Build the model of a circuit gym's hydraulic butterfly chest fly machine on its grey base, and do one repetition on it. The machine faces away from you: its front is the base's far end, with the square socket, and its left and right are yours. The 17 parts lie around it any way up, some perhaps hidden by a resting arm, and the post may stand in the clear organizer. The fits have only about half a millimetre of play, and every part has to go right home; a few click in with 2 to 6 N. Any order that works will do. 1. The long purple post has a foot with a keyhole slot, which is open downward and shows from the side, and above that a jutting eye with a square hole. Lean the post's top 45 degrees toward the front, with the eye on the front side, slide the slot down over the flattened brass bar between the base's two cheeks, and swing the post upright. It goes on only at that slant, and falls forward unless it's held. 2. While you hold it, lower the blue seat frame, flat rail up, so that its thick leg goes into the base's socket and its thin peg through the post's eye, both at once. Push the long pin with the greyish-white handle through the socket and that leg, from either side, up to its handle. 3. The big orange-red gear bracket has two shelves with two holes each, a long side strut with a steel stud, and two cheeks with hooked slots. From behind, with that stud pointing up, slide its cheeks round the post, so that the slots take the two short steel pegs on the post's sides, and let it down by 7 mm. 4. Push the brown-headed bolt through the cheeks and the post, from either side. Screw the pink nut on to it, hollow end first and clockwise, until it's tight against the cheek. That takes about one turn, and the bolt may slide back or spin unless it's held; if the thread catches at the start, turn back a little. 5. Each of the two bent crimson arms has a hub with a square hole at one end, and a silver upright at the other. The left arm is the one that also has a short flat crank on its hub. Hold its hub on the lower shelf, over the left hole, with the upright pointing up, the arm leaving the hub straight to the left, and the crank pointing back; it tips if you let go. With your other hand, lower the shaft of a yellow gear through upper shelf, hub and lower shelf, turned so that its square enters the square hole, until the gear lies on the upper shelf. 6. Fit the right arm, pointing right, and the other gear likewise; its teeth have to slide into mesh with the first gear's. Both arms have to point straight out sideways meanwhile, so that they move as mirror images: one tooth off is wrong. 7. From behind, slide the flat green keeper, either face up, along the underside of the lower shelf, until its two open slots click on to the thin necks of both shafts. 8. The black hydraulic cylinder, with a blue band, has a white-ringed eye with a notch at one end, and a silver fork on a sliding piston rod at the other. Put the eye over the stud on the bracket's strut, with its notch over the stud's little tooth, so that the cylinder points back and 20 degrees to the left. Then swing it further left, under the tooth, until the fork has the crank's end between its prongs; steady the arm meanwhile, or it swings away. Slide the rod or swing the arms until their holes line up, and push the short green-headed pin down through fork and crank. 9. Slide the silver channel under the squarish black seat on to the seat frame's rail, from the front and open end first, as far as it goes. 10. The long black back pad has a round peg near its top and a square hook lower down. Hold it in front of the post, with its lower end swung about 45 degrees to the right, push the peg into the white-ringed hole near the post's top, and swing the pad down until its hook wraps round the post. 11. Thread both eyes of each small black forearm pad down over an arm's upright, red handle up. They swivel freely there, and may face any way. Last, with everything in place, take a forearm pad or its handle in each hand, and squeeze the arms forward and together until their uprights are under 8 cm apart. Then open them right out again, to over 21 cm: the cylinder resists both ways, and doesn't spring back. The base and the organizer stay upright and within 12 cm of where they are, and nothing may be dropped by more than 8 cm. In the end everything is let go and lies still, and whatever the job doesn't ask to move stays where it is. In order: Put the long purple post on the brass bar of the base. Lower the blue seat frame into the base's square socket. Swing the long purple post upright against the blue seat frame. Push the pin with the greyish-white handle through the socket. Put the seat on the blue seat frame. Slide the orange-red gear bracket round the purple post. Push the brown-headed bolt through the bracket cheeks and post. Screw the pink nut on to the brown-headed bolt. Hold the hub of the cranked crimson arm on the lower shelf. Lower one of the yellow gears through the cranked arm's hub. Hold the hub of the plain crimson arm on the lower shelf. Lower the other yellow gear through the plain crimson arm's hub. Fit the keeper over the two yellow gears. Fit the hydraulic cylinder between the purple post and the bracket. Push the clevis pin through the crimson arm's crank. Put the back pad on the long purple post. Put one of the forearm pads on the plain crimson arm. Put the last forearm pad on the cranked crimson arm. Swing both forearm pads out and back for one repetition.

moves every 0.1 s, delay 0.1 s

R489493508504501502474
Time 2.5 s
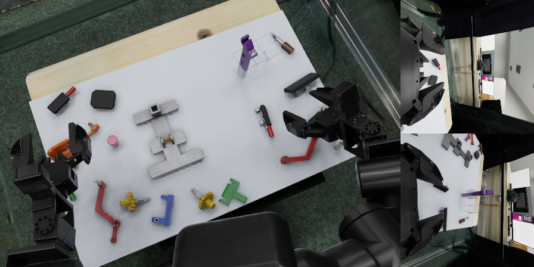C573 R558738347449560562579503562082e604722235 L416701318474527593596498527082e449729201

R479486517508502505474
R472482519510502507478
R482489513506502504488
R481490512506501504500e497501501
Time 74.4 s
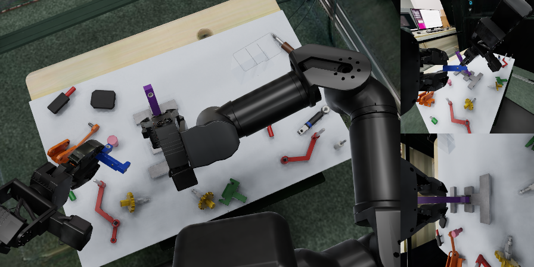C573 R470741332480584550408501462020e564664324 L443709302543565562470575441020e395656180

R504497492510499504490
R504498492510500504490
R504498492510500504490
R504499492510500504490
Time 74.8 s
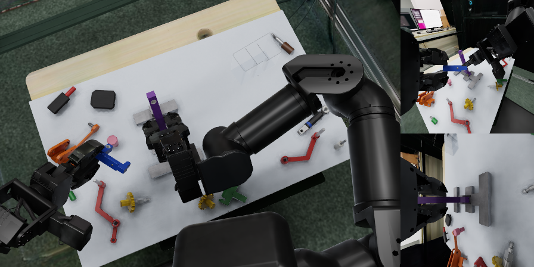C573 R471739330474573563408500461020e564667323 L443709302543565562470575441020e395656180

R504499492510500504490
R504499492510500504490
R504500493509500503490
R503501495505500501490
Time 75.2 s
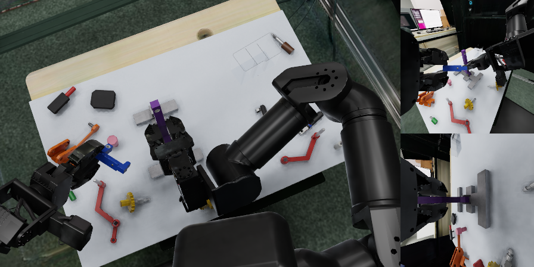C573 R472737328469561573408500461020e562671322 L443709302543565562470575441020e395656180

R503502495505500501490
R503501494507500503490
R503502495506500502490
R502501497
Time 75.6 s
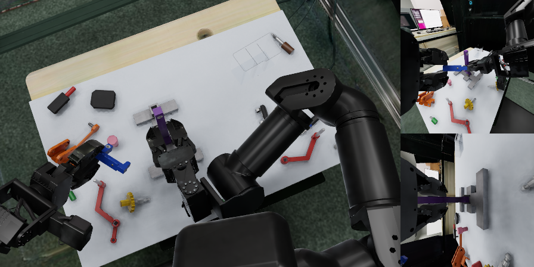C573 R473737326466551579408500461020e559675321 L443709302543565562470575441020e395656180

R502500498
R502500499
hold
hold
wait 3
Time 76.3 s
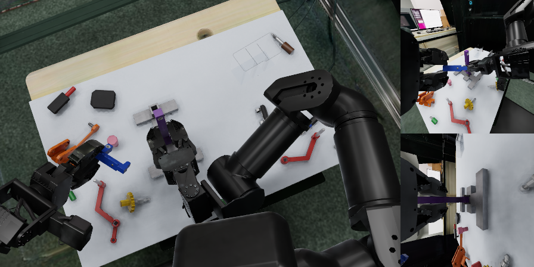C573 R473736326466549580408500461020e559675321 L443709302543565562470575441020e395656181

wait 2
L489486514497503506490
L479472528494506511490
L483466539497506511490
L492473537498505509490
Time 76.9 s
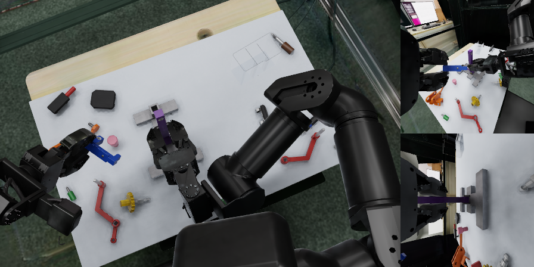C573 R473736326466550580408500461020e559675321 L439705306540573556462568438020e393658188

L496478534497506508490
L497485521498503504490
L501488523498503504490
L502491530496505508490
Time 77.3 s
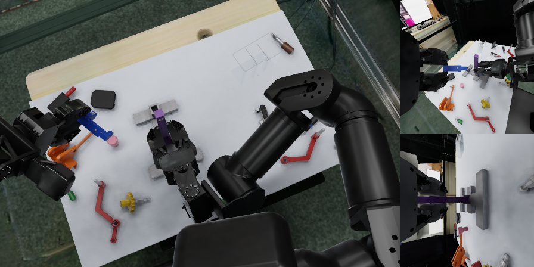C573 R473736326466550580408500461020e559675321 L436696319534580549449560438020e392661209

L507489536496506508490
L504493523498503505490
L506497522497504505490e511502535
L508501528495505507490e518500547
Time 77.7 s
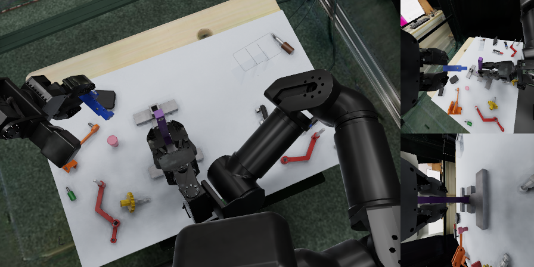C573 R473736326466550580408500461020e559675321 L437693330529586542440551438020e395661226

L515498536495506507490
L507499522497504505490
L511504520497504505490
L513509525494505507490
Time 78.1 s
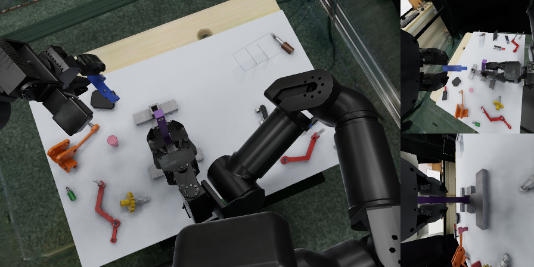C573 R473736326466550580408500461020e559675321 L440694341524590535432542440020e403660243

L521511530493507508490
L511506519496504505490
L511511514496504504490
L514519516494506506490e532488528
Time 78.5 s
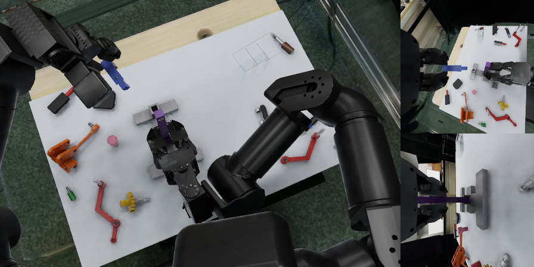C573 R473736326466550580408500461020e559675321 L446697350519594527424531443020e414656258

L523525518493508508490e545487534
L512514511496504506490
L510517504496503505490
L512526502495505506490
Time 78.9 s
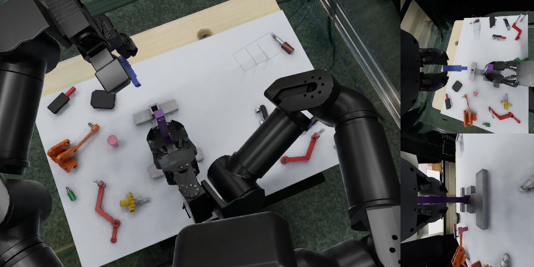C573 R473736326466550580408500461020e559675321 L452705355514597518417521448020e428653269

L520533502493507506490
L512521501495503504490
L508521496496502503490e514502506
L508528492495504504490
